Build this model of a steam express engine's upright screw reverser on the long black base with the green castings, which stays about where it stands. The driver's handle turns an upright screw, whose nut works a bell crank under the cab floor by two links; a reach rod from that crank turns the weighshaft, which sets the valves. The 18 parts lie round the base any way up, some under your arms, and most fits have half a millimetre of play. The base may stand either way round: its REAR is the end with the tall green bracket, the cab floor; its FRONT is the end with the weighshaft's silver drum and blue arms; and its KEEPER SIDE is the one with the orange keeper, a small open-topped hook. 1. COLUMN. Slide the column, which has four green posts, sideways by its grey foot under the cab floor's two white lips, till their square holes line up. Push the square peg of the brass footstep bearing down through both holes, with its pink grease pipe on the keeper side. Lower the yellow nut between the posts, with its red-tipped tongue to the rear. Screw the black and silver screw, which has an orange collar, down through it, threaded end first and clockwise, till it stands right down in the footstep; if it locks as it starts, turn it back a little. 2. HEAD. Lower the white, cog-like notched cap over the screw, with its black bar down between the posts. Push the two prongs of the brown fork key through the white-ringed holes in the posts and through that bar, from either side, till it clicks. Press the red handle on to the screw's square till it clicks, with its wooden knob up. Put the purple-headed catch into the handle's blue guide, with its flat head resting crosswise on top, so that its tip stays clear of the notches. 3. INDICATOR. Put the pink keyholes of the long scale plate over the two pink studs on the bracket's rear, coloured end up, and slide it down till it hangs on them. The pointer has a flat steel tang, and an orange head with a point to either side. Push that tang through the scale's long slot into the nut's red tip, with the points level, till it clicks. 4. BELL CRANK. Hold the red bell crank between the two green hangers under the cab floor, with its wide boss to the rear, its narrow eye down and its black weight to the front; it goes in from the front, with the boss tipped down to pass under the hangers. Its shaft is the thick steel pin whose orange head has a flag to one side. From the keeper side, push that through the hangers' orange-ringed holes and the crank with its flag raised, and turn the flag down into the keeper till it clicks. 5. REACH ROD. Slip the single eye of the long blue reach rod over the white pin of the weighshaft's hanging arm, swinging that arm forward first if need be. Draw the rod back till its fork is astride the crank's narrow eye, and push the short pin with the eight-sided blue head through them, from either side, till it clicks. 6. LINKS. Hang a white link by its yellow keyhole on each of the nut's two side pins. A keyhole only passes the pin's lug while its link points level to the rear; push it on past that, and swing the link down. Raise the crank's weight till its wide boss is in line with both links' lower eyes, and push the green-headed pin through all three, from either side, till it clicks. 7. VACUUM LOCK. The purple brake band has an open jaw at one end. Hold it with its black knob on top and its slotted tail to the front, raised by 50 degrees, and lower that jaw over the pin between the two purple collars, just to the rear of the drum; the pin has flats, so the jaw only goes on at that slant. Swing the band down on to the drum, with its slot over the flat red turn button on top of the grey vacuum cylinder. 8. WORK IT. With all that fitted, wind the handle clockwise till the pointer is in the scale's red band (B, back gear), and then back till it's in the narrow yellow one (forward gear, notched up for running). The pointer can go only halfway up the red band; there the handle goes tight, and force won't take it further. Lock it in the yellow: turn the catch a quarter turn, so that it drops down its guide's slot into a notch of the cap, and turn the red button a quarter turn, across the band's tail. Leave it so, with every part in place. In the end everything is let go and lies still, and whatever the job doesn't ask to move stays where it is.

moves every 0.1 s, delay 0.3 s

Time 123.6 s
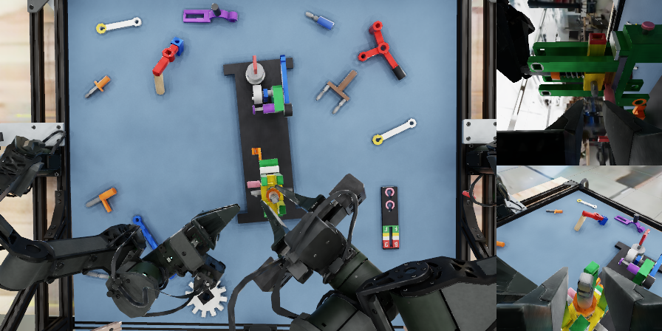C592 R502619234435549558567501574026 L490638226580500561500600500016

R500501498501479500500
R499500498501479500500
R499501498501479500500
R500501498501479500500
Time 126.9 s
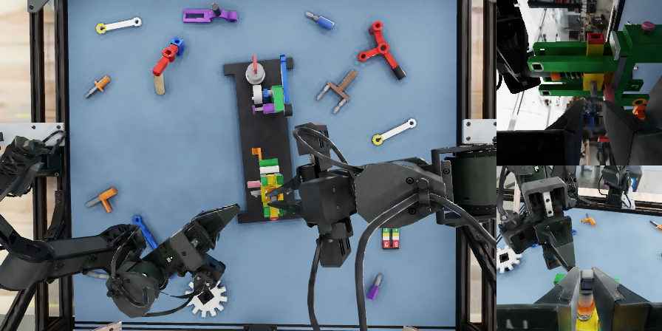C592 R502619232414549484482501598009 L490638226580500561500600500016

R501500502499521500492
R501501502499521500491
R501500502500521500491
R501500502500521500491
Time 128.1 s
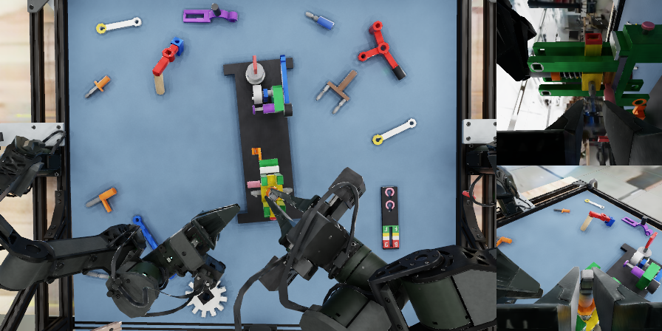C592 R502619234433549556564501577009 L490638226580500561500600500016

R501500500499516500491
R501501500499513500491
R501500500500511500491
R500500500500506500491
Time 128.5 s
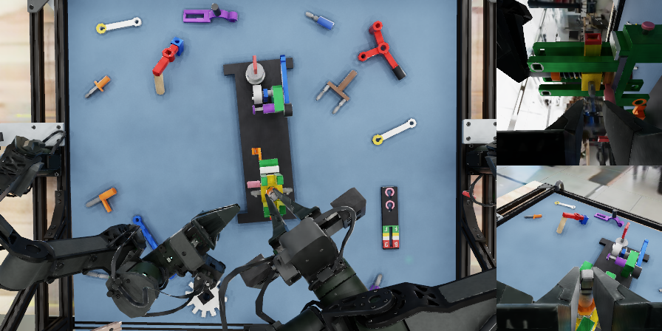C592 R503619234449549571581501558009 L490638226580500561500600500016

hold
hold
hold
hold
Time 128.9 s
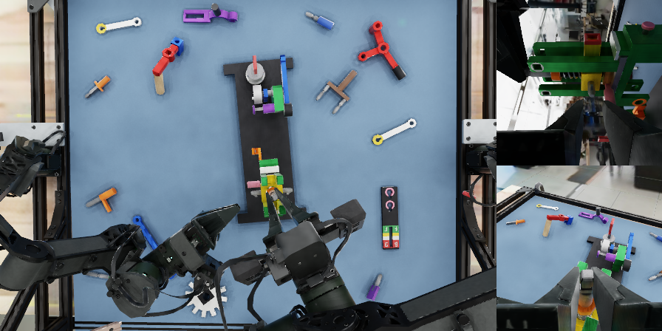C592 R503619235458549577588502547009 L490638226580500561500600500016

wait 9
R500501500500500499516
R500501500500500499516
R500500500500500500513
hold
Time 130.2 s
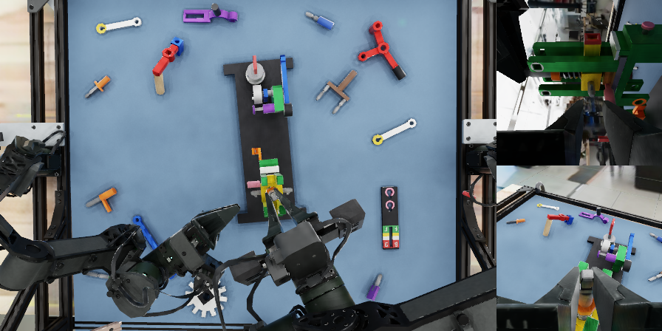C592 R503619234458549577588501547009 L490638226580500561500600500016

hold
hold
hold
hold
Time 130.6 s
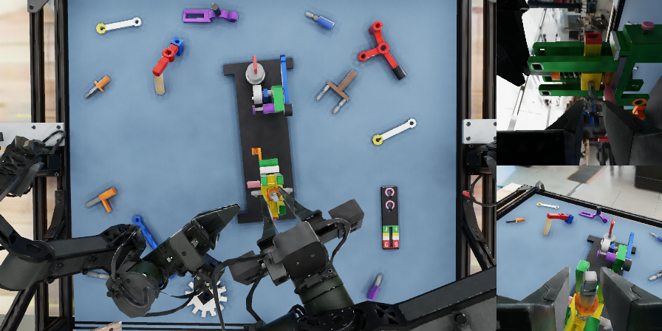C592 R503619234458549576588501547023 L490638226580500561500600500016

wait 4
R501498498
R504494493
R505494491
R503497495
hold
hold
hold
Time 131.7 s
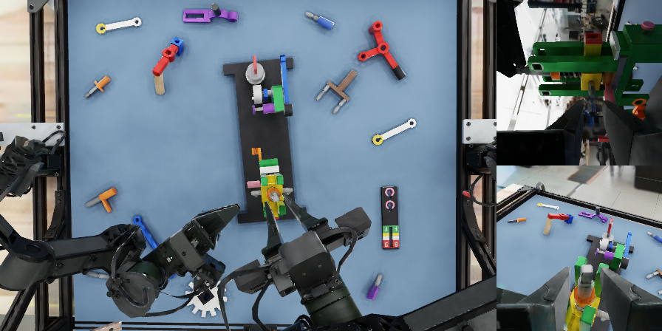C592 R504617232458549576588501547023 L490638226580500561500600500016

hold
L501501499
L503501496500503501500
L507501492499505502500
L511503489499508503500
L514505486499511504500
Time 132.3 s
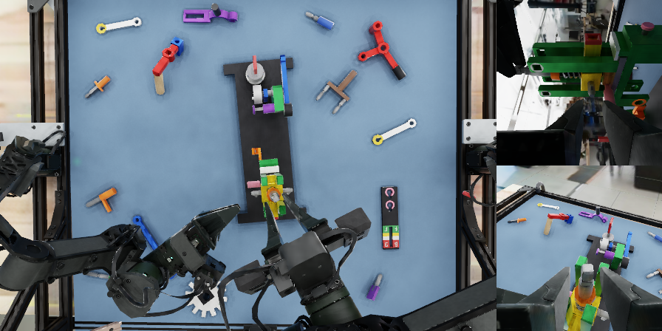C592 R504617232458549577588501547023 L490638226580500561500600500016

L515506482497513505500
L516509480496515507500
L515512477495516509500
L513515475493517511500
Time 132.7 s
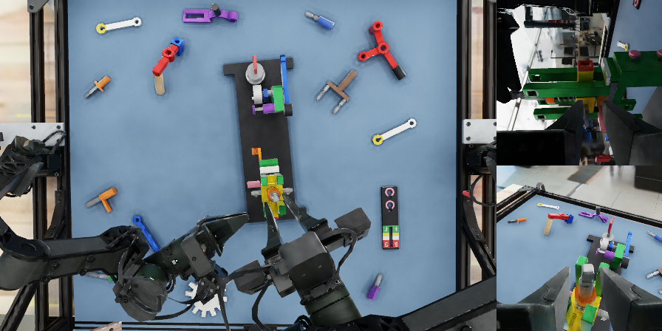C592 R504617232458549577588501547023 L495640221587505550495600499016

L510518475491517513500
L505521474489517515500
L500522473488516517500
L494523474487515519500
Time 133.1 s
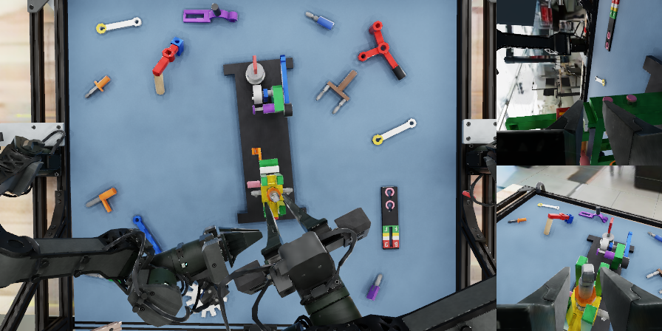C592 R504617232458549577588501547023 L500644213593518532483598494016

L489524477486513521500
L482523477484512523500
L477520479484510525500
L472517481484508526500
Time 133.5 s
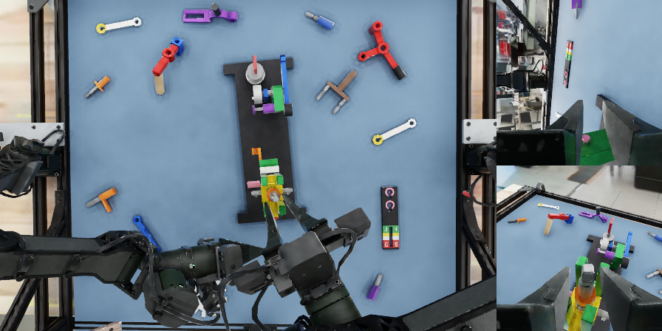C592 R504617232458549577588501547023 L500655201589546503455588483016

L469513483484506526500
L466510486485504526500
L466505487486502525500
L466501489487501524500
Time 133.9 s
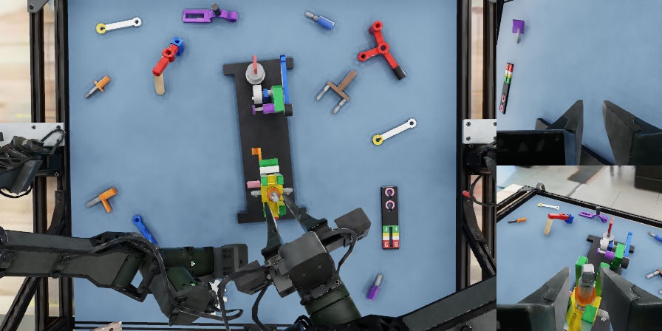C592 R504617232458549577588501547023 L490662193567571479426562473016

L467499491488500522500
L470496493490499520500
L474496494492499517500
L479495495494499514500
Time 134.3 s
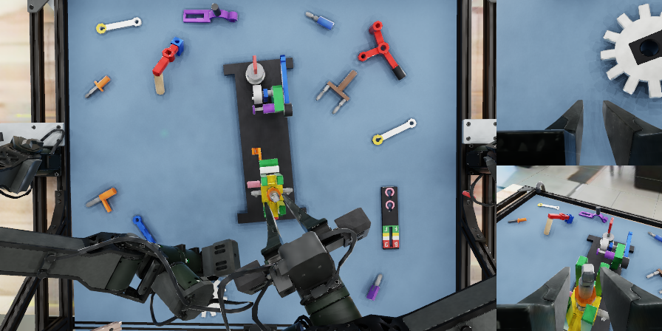C592 R504617232458549577588501547023 L478664189543583465411532466016

L485495496495499510500
L491496498497499506500
L497499500
hold
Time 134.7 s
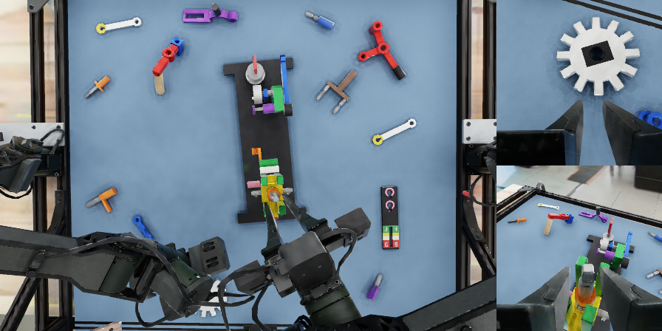C592 R504617232458549577588501547023 L467663186523586455407506463016

hold
hold
hold
hold
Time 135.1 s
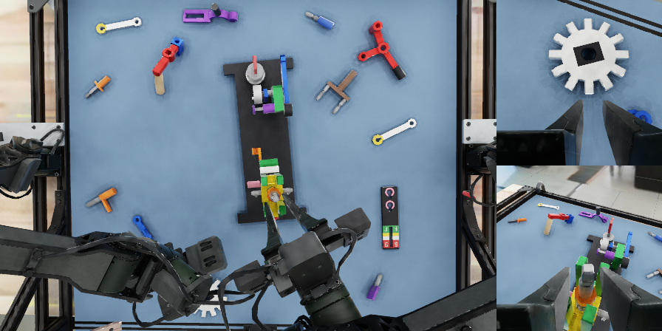C592 R504617232458549577588501547023 L465662186519586453408500462016

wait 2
L500503498
L501507496
L502508495
L502508496
L501506498
L501505498
L501506498
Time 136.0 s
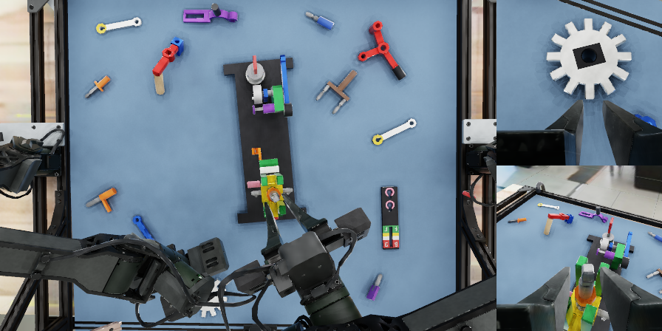C592 R504617232458549577588501547023 L466664184519586453408499462016

L502506497
L501506498
L501504498
L501503498
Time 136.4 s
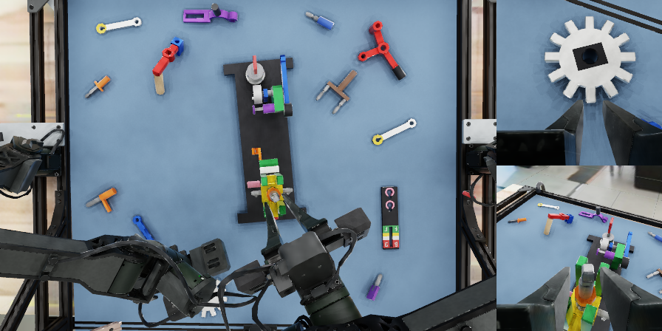C592 R504617232458549577588501547023 L466666183519586453408499462016

L501504498
L501503497
L501504497
L501504498
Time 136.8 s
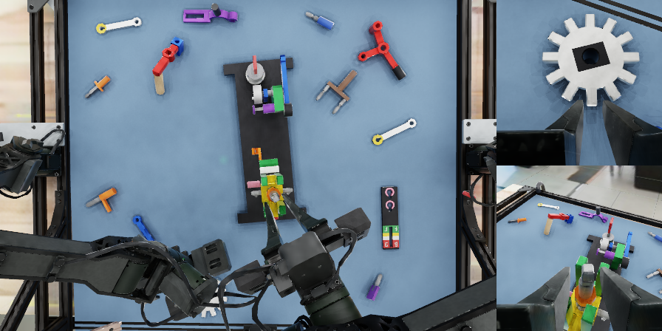C592 R504617232458549577588501547023 L467668182519586453408499462016

L501503498
L501503498
L502504498
L502504498
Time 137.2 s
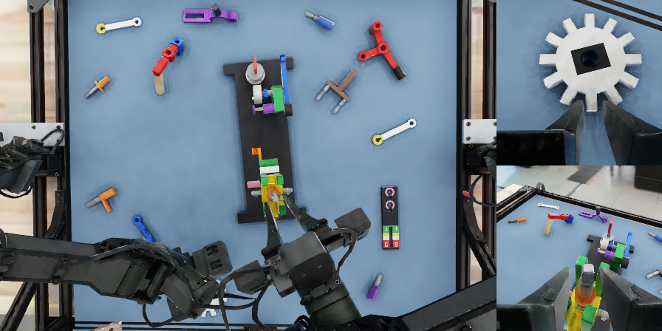C592 R504617232458549577588501547023 L467670181519586453408499462016

L501504498
L500502499
hold
hold
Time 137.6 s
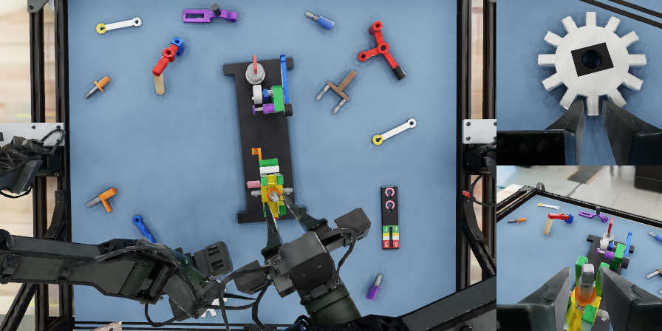C592 R504617232458549577588501547023 L467671181519586453408499462016

hold
hold
L500501500500500500484
L500500500500500500484
L500500500500500500492
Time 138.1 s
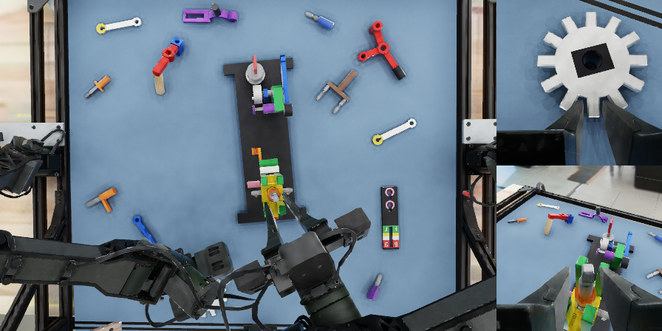C592 R504617232458549577588501547023 L468671180519586453408499462016

L500501500501500500492
L500500499500500500492
L500489500
L498479501
L499471500
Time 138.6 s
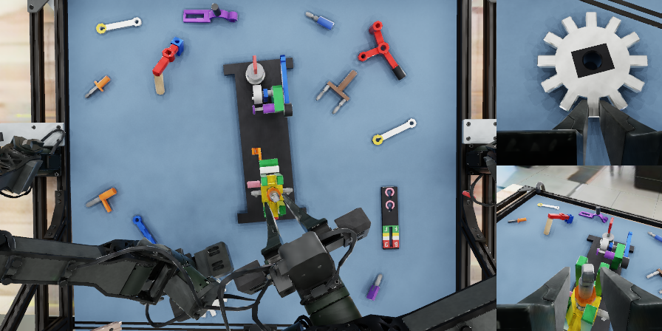C592 R504617232458549577588501547023 L468671180519586453408500462009

L500469499
L501481499
L501493499
hold
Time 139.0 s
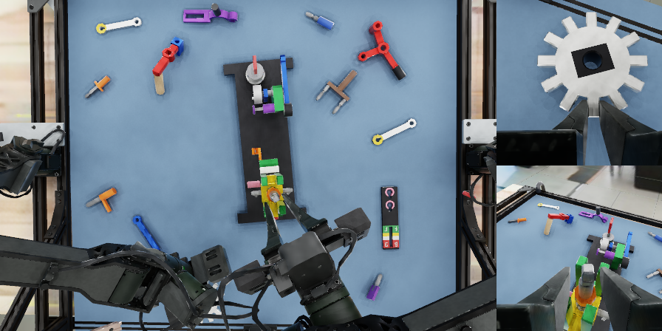C592 R504617232458549577588501547023 L467664181519586453408499462009

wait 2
R501498499
R503495498500498499500
R505491497499495497500
R508487496499491494500
R511483494500489492500
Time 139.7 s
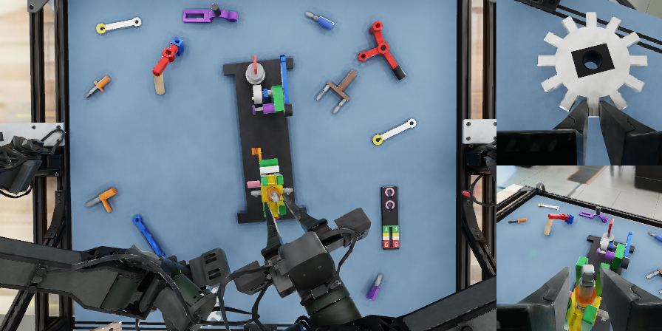C592 R504617232458549576588501548023 L467660180519586453408499461009

R513480494500487491500
R515478493500484491500
R517476492501482491500
R518475493502481491500
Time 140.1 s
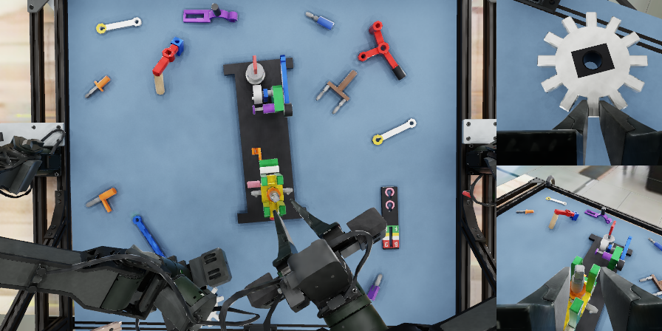C592 R508611230453553571581494558023 L467660180519586453408499461009

R520474492502480492500
R520476493503479492500
R520477494504478493500
R520478495505479494500
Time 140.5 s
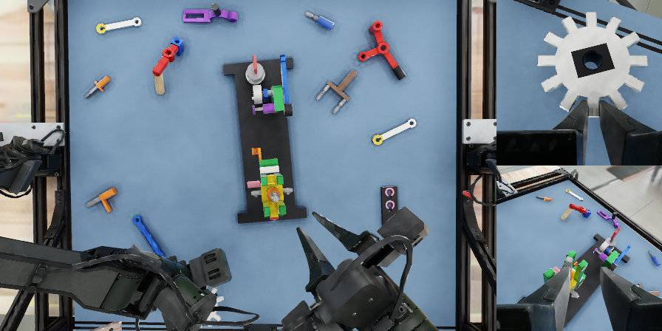C592 R515601227444559559563483576023 L467660180519586453408499461009

R520480495505480496500
R518482496505482497500
R516485497505484498500
R513488498504486498500
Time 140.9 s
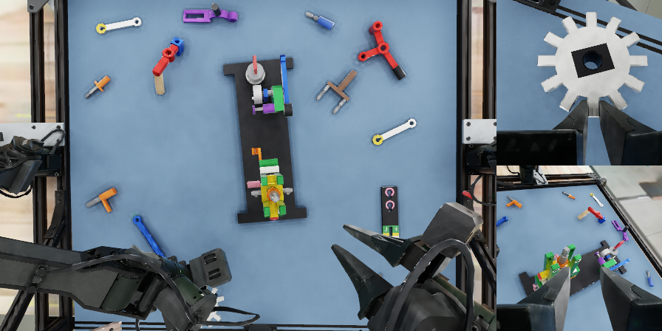C592 R523592225435562544536474590023 L468660180519586453408499461009

R510492498503490499500
R506494498502494500500
R503498500
R500500500
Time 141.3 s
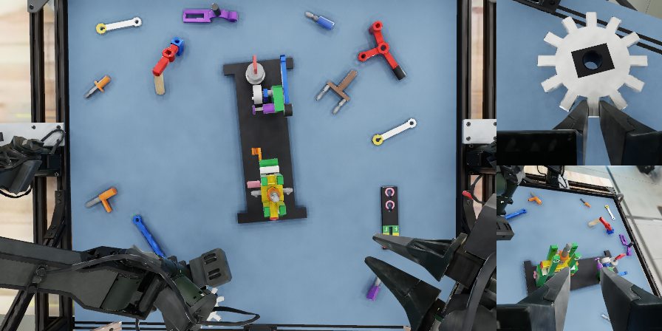C592 R529586224428561532515468594023 L468660180519586453408499461009

hold
hold
hold
hold
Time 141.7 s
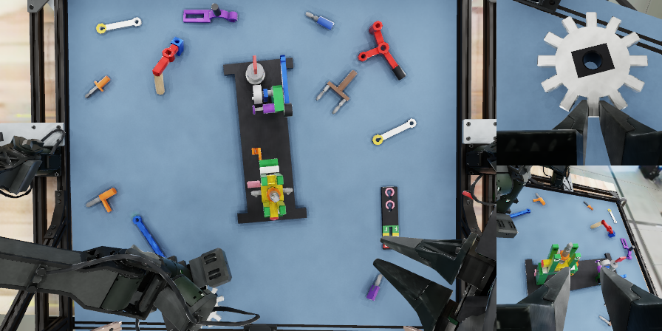C592 R530585223427561530512467594023 L468660180519586453408499461009

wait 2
L503496502500499500492
L512487507500495501492
L525474514500488501492
L534461522501483500492
L538451531502479500492
L537443539501476500492
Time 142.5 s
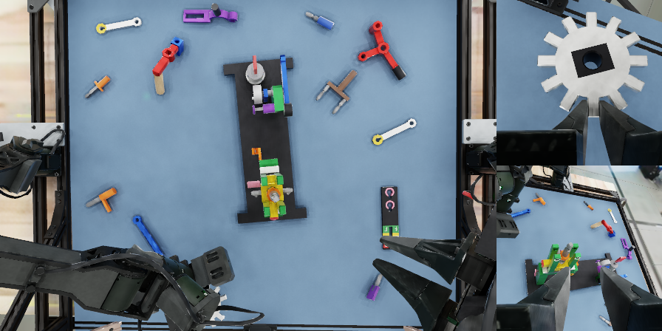C592 R530585223427561531512467594023 L471657182521586454410499457009

L532439547501474501492
L525438551500475501492
L516440552500476500492
L508447550500477500492
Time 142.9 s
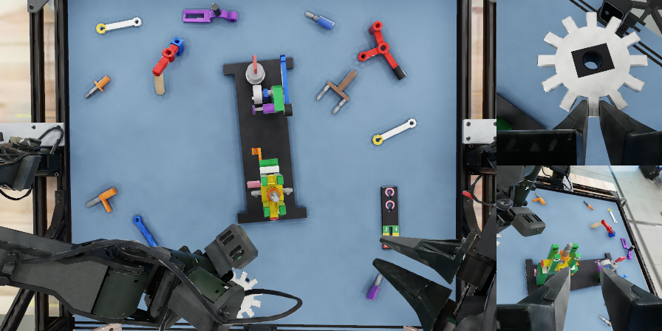C592 R530585223427561531512467594023 L485637196533587463426499432009

L502455543500480500492
L499466533500485500492
L498480520500491500492
L499493508500496500492
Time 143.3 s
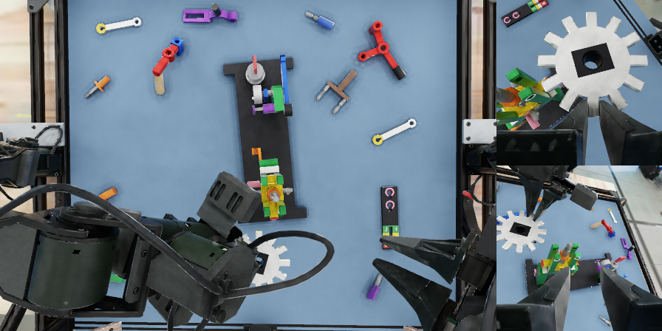C592 R530585223427561531512467594023 L491614216543587476452500412009

hold
hold
hold
hold
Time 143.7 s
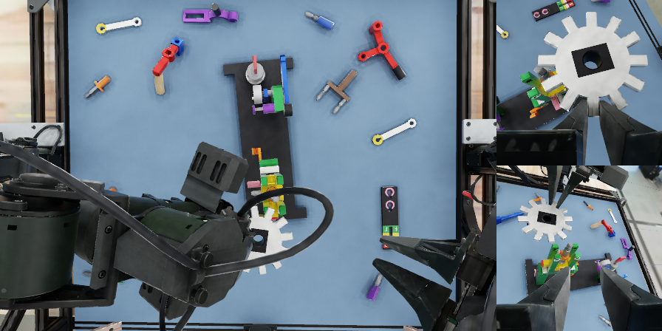C592 R530585223427561531512467594023 L490607223545587481462499407009

hold
L506501510500493499492
L518503530500481498492
L520504537500477498492
L511502522500486499492
L503500505500496500492
hold
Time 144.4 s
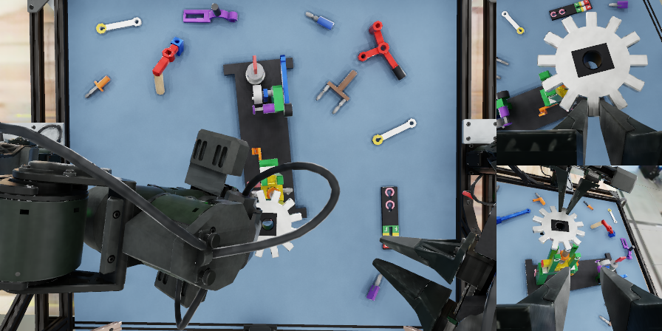C592 R530585223427561531512467594023 L494608230549586489477500403009

hold
hold
hold
hold
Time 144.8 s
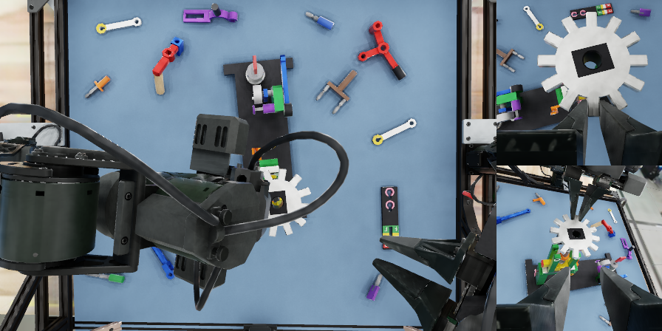C592 R530585223427561531512467594023 L496608233550586493485500401009

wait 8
L500502500
L500504500
L499505500
L499505500
L500504500
L500504500499501500492
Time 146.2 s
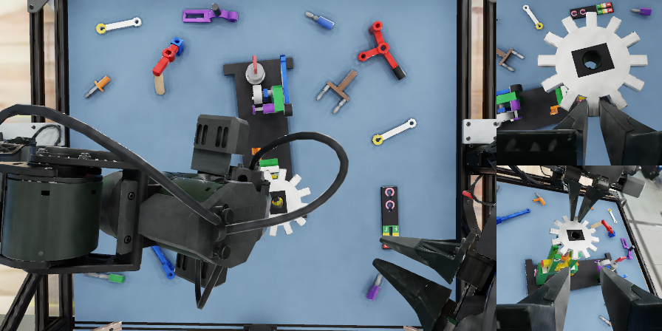C592 R530585223427561531512467594023 L496609233550586493485500401009

L499505500
L499504500
L499504500
L500504500
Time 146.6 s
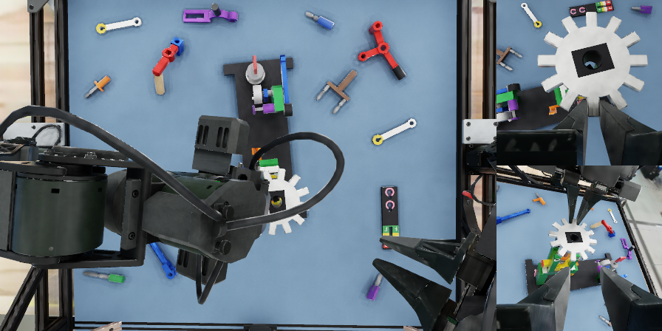C592 R530585223427561531512467594023 L496611233550586492485500401009

L500505501
L499505500
L499503500
L499503500
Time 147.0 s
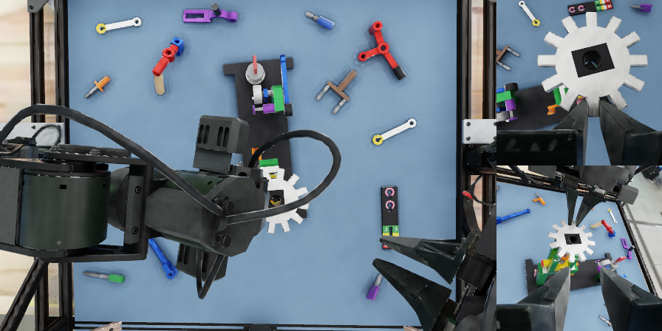C592 R530585223427561531512467594023 L496613233550586491484499401009

L500504501
L500505500
L500505500
L500503500
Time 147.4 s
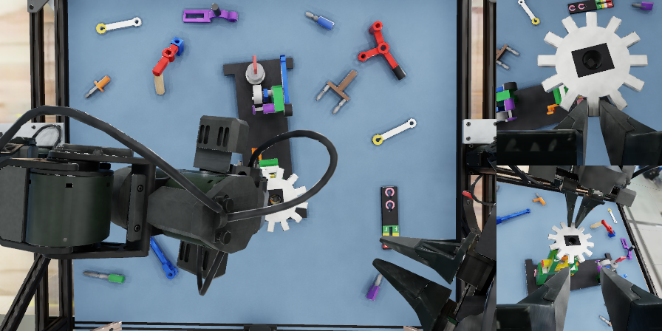C592 R530585223427561531512467594023 L495614233550586491484499401009

L500504500
L499504500
L499505500
L500503500
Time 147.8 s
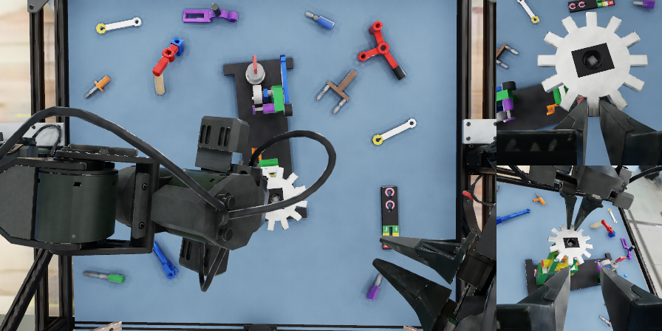C592 R530585223427561531512467594023 L496616234550586492484499401009

L500505500
L500504500
L500504500
L500504500
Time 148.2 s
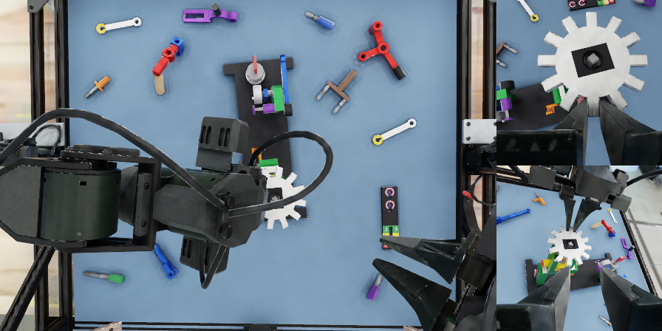C592 R530585223427561531512467594023 L495618234550586492484499401009

L500504500
L499505500
L500505500
L500505500
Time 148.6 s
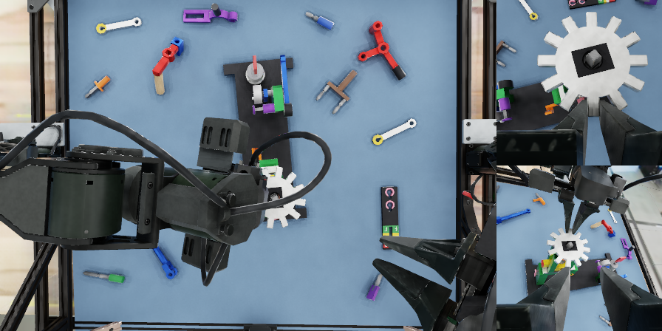C592 R530585223427561531512467594023 L495619234550586492484499401009

L500504500
L500505500
L500504500
L500503500
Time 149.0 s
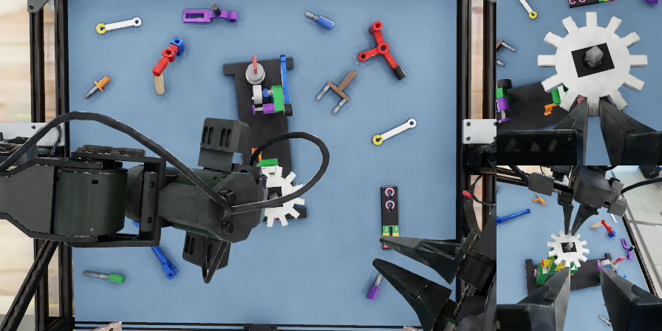C592 R530585223427561531512467594023 L495621234550586492484499401009

hold
hold
hold
hold
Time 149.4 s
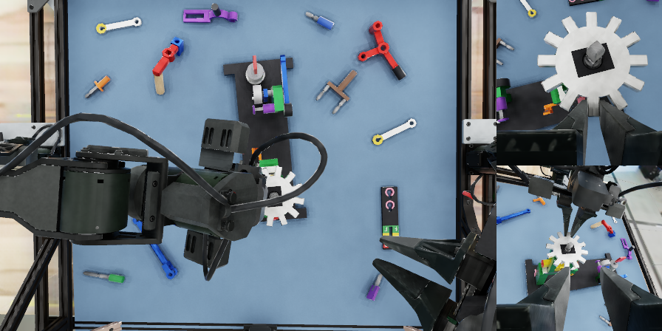C592 R530585223427561531512467594023 L495623234550586492484499401009

L500500500500500500514
hold
hold
L500500500500500500493
L500500499500500499493
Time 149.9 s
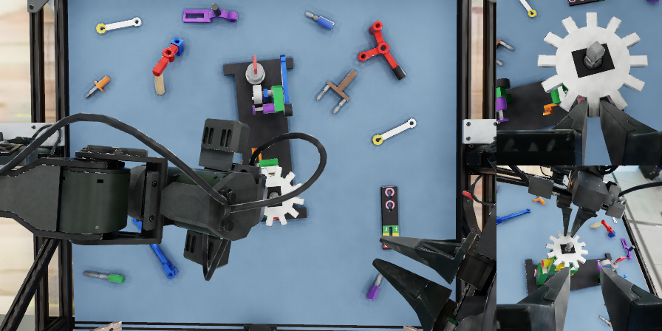C592 R530585223427561531512467594023 L495623234550586492484499401014

L500501500500500500495
hold
hold
hold
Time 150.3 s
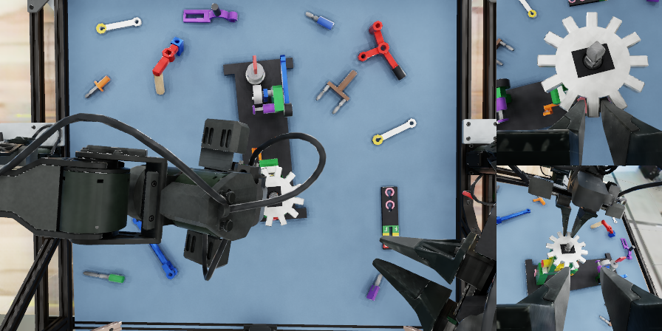C592 R530585223427561531512467594023 L495623233550586491484499401013

L497495500
L494490502
L493487501
L493487501
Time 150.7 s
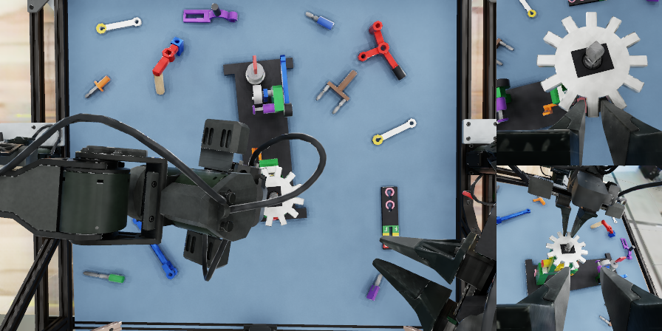C592 R530585223427561531512467594023 L495623233550586491484499401013

L493481501
L492474501
L492472501
L493473501
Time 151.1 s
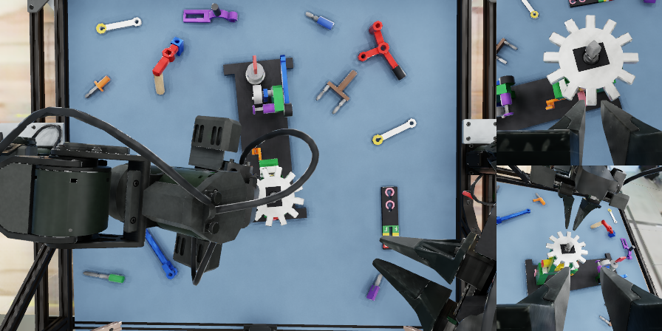C592 R530585223427561531512467594023 L493618234550586492484499401013

L496484501
L499495501
hold
hold
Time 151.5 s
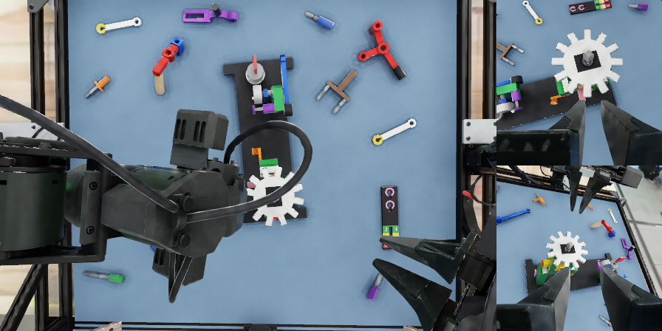C592 R530585223427561531512467594023 L490607234551586492484499401013

hold
R499501501500500499500
R498504503502499497500
R495509507503499495500
R493515511505498493500
R491520515506498490500
R490524519507497488500
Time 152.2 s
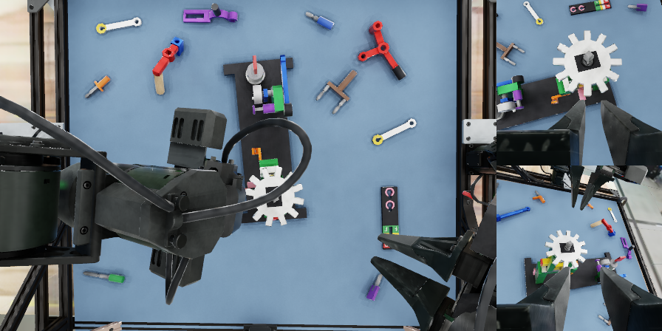C592 R529586224428562531511466593023 L490607235550586491484499401013

R490528523507496486500
R490532527507495484500
R490535530506494482500
R492537534505493481500
